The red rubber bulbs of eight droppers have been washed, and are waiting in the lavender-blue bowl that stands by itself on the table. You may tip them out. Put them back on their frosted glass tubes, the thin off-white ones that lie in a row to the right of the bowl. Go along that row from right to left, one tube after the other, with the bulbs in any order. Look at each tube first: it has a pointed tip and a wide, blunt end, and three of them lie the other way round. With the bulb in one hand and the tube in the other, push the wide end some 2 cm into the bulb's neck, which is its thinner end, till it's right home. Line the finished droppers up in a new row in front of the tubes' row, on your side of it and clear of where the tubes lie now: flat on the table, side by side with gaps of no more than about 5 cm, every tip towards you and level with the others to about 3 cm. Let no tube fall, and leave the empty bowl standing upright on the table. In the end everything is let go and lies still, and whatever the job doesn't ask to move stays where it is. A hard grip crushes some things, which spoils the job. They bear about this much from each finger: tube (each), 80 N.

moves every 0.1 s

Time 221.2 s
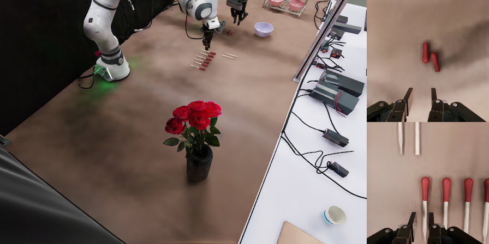C556 R542709543505600497458499409021e457574496 L599702606501600500431501573030e571560692

R527470484499456503500
R538481481499443504500
R547491479500434505500
R554498480500429505500
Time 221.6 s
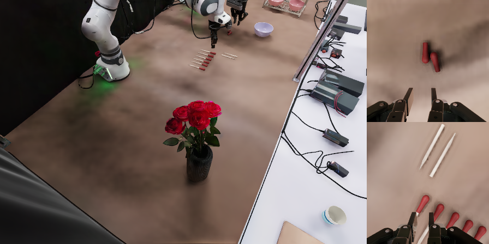C556 R551702536505600496513496401021e458575491 L599702606501600500431501573030e571560692

R557504483501429505500
R545506491502448505500
R546505492502447505500
R546502491501443504500
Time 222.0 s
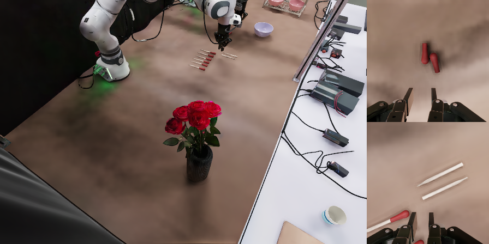C556 R564703531503600497567496426021e465584486 L599702606501600500431500573030e571561692

R538499494502454504500
R542498491502450504500 L501499499
R543499489502446504500 L501499499
R546499487503441504500 L501499499
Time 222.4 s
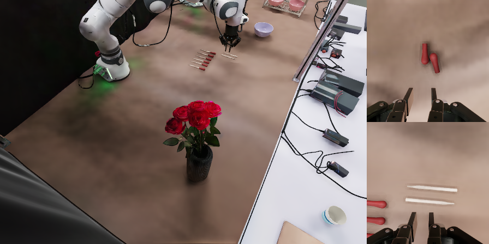C556 R575703527502600496596497471021e470593484 L598702606501600500431500573030e571561692

R540500490504453504500 L501499499
R532501493504465503500
R521501497504479503500
R512499500503488503500
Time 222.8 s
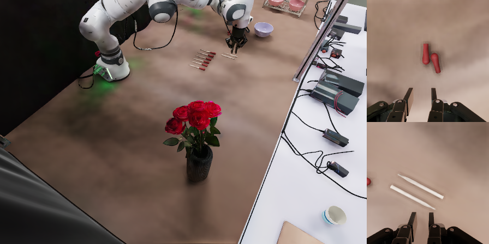C556 R583704524501600498600499504021e474602484 L599702606501600500431501573030e571561692

R507497502503493502500
R504495503502495502500
R503495503502496502500
R502495503502496502500
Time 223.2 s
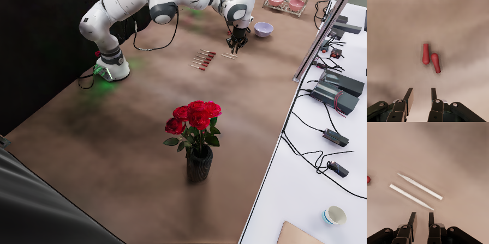C556 R583704524501600498600500508021e475603484 L599702606501600500431501573030e571561692

R503497502502497501500
R503499501
hold
hold
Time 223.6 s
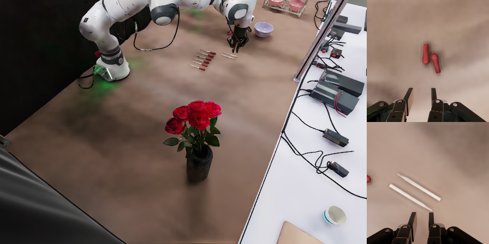C556 R584703525500600500600500510021e475604485 L599702606501600500431501573030e571561692

hold
hold
R499498500
R499498500
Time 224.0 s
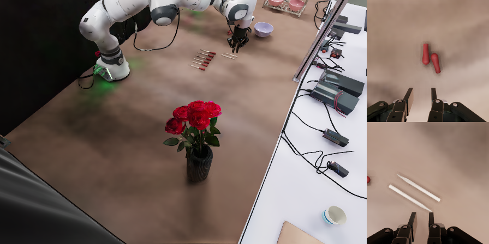C556 R584703525500600500600500510021e475605484 L599702606501600500431501573030e571561692

hold
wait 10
R497500500500496500500 L500502499500501501506
R496500500500491500500 L500503499500501501506
R493500502500479500500 L500508497500501500505
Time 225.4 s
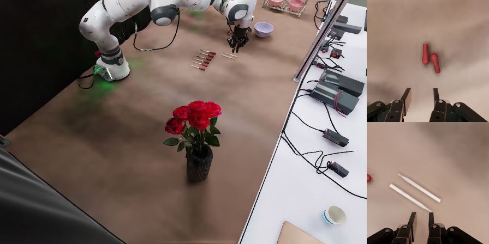C556 R584703525500600500599500516021e475605484 L599702606500600500431500573037e572561692

R491499503500470500500 L500512496
R488499504500461500500 L501518496
R486500505500457500500 L501523496
R485502505500454500500 L501525495
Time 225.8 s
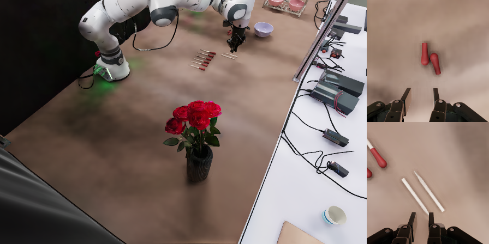C556 R582704527499600500585500553021e475604482 L599706606501600501432500573037e575563691

R484505505500453500500 L500525494
R486510504500458500500 L499521494
R488514504500464499500 L500518495
R492519503500476499500 L501513495
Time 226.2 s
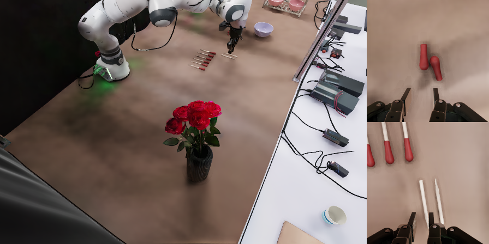C556 R578706527498600499556502583021e475604480 L598712606499600501432499573037e579567689

R495522503501485499500 L501509496
R498522503501492499500 L501507496
R501523503502496499500 L501506497
R503521502 L501506497
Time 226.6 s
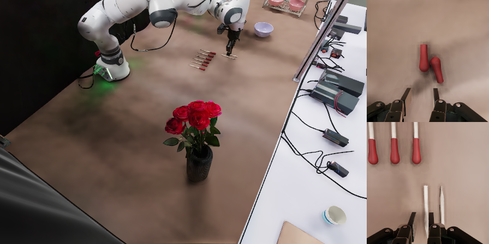C556 R576710528498600499548502588021e475604479 L598714606499600501432499573037e580568688

R504519502 L501505497
R504516502 L501505496
R504513502 L501504496
R505512502 L498505493
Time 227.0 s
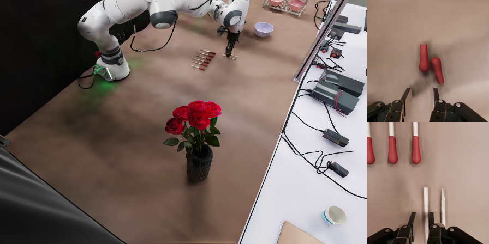C556 R576713528498600499547502588021e475606479 L598715605499600501432499573037e581569687

R505512502 L495506491
R505511502 L491505488
R505511502 L488505485
R505510502 L486504484
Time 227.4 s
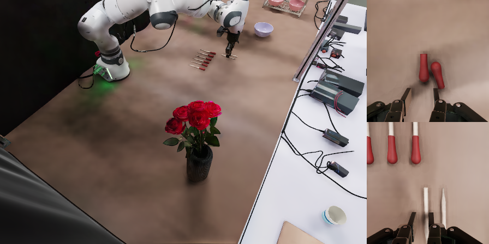C556 R576714528498600499547502588021e475606479 L595716603499600501431499573037e581569685

R505509502 L486503483
R504508502 L487502484
R503506501 L487503486
R502502501 L491502490
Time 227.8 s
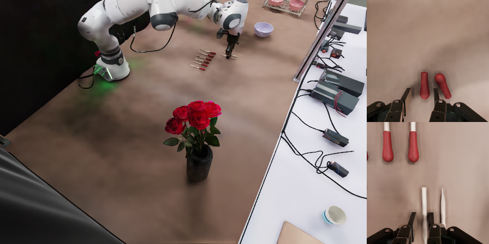C556 R576716528499600500547500588021e476607479 L591716598499600500432500573037e580570683

R502500501 L495501493
R502498501 L499500496
R502498500 L501499499
R502498500
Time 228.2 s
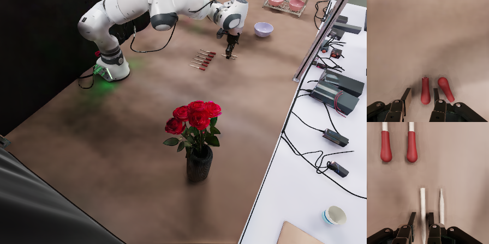C556 R576716528499600501547500588021e476608479 L590715597500600500432500573037e580570682

R502498499
hold
hold
hold
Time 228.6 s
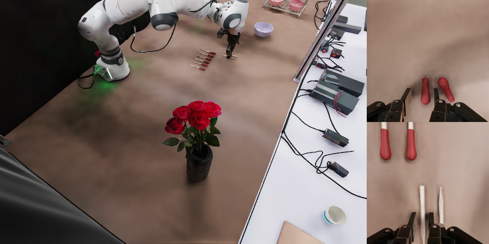C556 R577716528500600500547500588021e476608479 L590716597500600500432500573037e579570682

hold
hold
L501498500
L501497501
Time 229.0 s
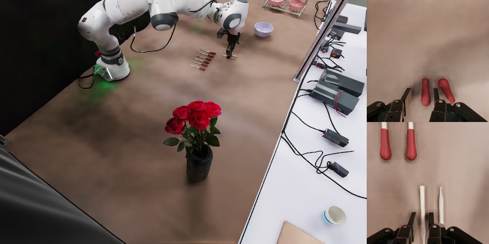C556 R577716528500600500547500588021e476608479 L590716596500600500432500573037e579570681

L501497501
L501497501
L501498501
L500498502
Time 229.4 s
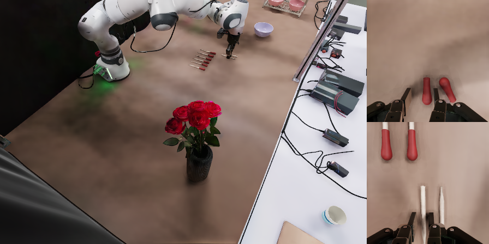C556 R577716528499600500547500588021e476608479 L590715596501600500432501573037e579570681

L499499502
L499500502
L498500502
L498500502
L498500502
L498500502
L498500502
hold
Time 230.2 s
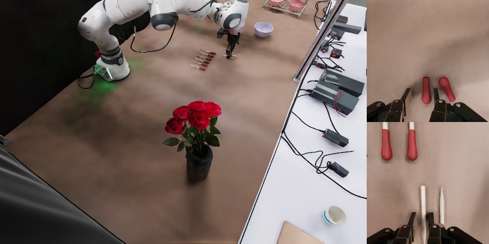C556 R577716528499600500547500588021e476608479 L590715597501600500432500573037e578570681

hold
hold
hold
hold
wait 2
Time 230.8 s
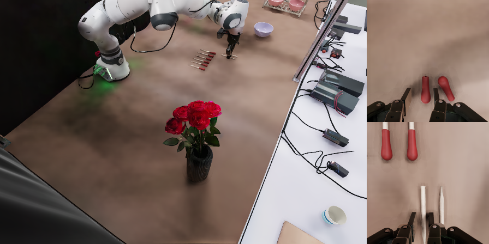C556 R577716528499600500547500588021e476608479 L590715597501600500432500573037e578570681

R499500500500500500479 L500500499500501501464
R499500500500500500479 L500500499500501501464
R499500500500500500480 L500500499500501501466
R499500500500500500495 L500500499500501500481
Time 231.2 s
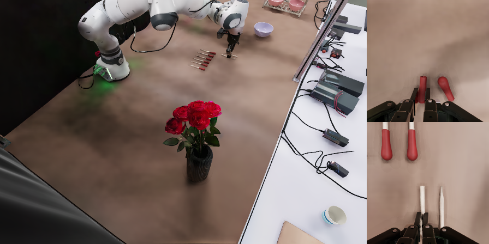C556 R577716528499600500547500588005e476608479 L590715597501600500431500573013e578570681

R499500500500500500495 L500500499500501500487
R499500500500500500495 L500500499500501500488
L500500499500501500488
hold
hold
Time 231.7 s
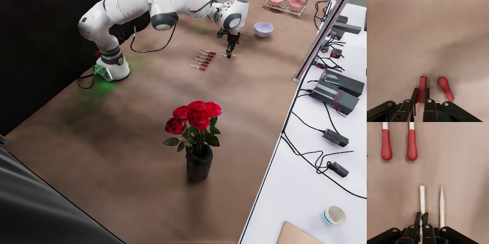C556 R577716528499600500547500588005e476608479 L590715597501600500432500573013e578570682

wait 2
R499495500 L501496500
R499490500 L501491500
R499477501500501500495 L501478500
R498464500500503499495 L501466501
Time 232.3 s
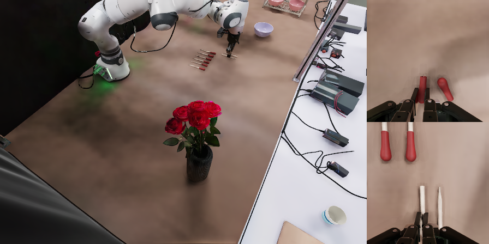C556 R577714529500600500547500588005e475606480 L589713596500600500432500574013e577568683

R494451503498511497495 L499456500501498503490
R488444505497520494495 L497450501503496505490
R475444512495534489495 L492450499505493511490
R465447517494543484495 L489452495507491516490
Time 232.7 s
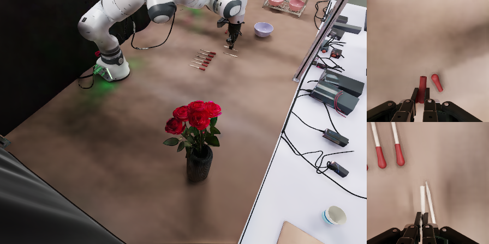C556 R578700533507600498564497577005e472597481 L586699596492600504429491570012e573563688

R467463511495534486495 L493467493505493512490
R466474506494536484495 L492478489506492515490
R475486497495528486495 L495490491504494511490
R477490499496534482495 L490492487505492516490
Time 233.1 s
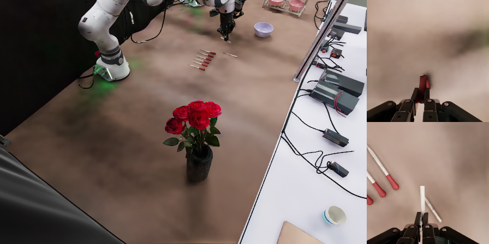C556 R569692540517598491586489551005e465583485 L584690596481598510426479564012e573563689

R482492498497528484495 L492497487503494513490
R481492503498532480495 L488500483506492518490
R483492503499527481495 L492503484504494514490
R481492506500531478495 L488504482506491517490
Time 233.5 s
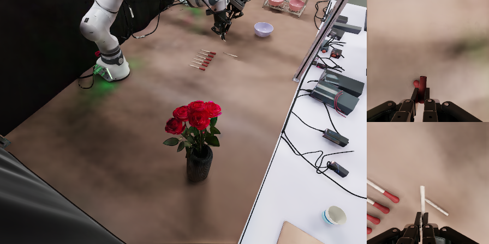C556 R565692543528594484594476523005e460577490 L581689594468594514427466559012e578566687

R482492503501527481495 L491505483505492513490
R480491507504531479495 L486505479507490514490
R484490504505525482495 L491506481506492510490
R482490508507529479495 L486506476508490511490
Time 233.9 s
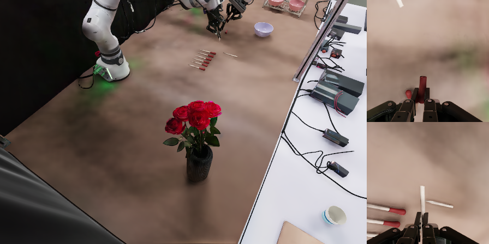C556 R559692548538590477591460494005e456573497 L576688591456588516429455554012e583572684

R486491504506524483495 L491507480507492508490
R486491508508525483495 L486507473507491506490
R486491511510526484495 L482507466507491505490
R491491509509522487495 L480507462506492503490
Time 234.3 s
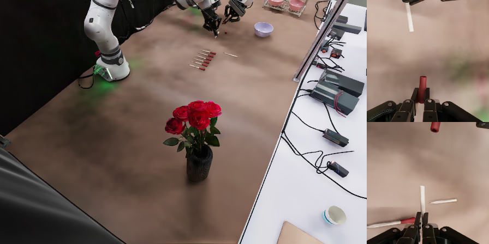C556 R555692554543586474580450468005e454572501 L571688585450585518429448548012e585577679

R494491506506516490495 L480508460505493502490
R499491500503509493495 L486509466504494501490
R502492496501506494495 L492509473503495501490
R503492494500504495495 L500509483503495501490
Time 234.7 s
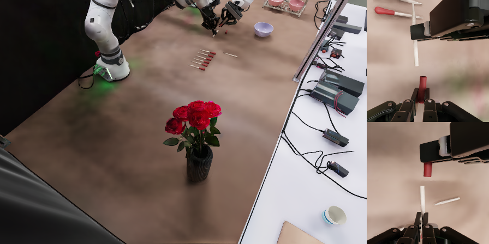C556 R554691556544586474575449459005e453571503 L565688577449584518429447546012e584581673

R504492493499503495495 L505509490503496501490
R503492494499502496495 L507510494503496500490
R503492494499502496495 L507510495503496500490
R503491494499502496495 L505510495503496500490
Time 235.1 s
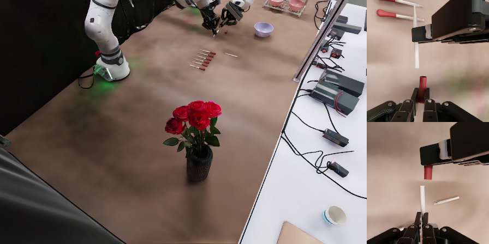C556 R554691556545585474574448458005e453571503 L565688576449584518429447545012e585582673

R503492495499501496495 L504510495503496500490
R501494496 L503509495503497500490
R499497498 L502507496
R497500498 L502504497
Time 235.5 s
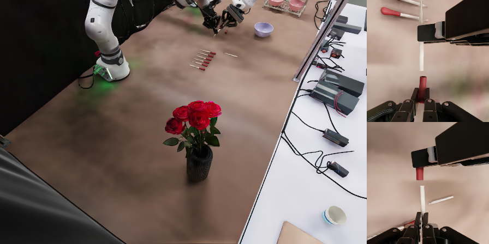C556 R555689555547584472572445458005e452571503 L565690575447583518428445542012e586584671

R497501498 L502501499
R498502499 L503500501
L503499502
L503499503
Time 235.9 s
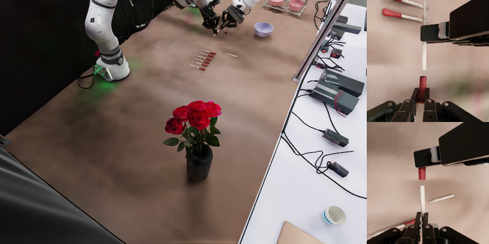C556 R555689554547584472572445458005e452570503 L566690574447583518428444541012e586585670

L502500503
L501499503
L501499502
L500499502
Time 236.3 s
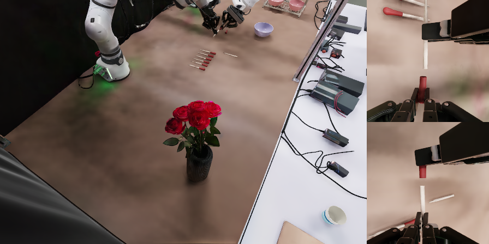C556 R555689554547584472572445458005e452570503 L566690574448583519428445542012e586585670

L500498502
L499498502
L499498502
L499499502
L499500502
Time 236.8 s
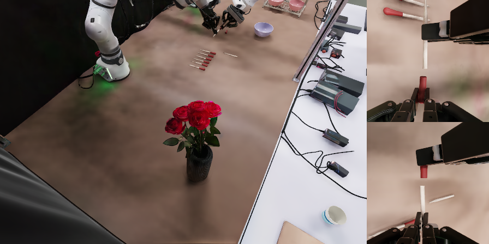C556 R555689555547584472572445458005e452570503 L566690574448583519427445542012e586585671

L499501502
L499501502
hold
hold
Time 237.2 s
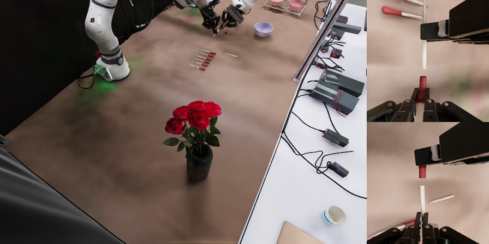C556 R555689555547584472572445458005e452570503 L566690575448583519428445542012e586584671

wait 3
L500500499
L499500498
L497500496500498500490
L496500494501497499490
L494500492501497499490
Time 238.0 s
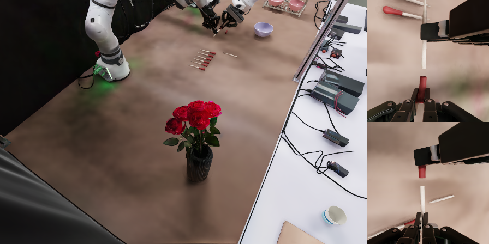C556 R555689555547584473572445458005e452570503 L566690574448583519427445540012e585584671

L493500491
L494500492501498500490
L496500492
L498500493
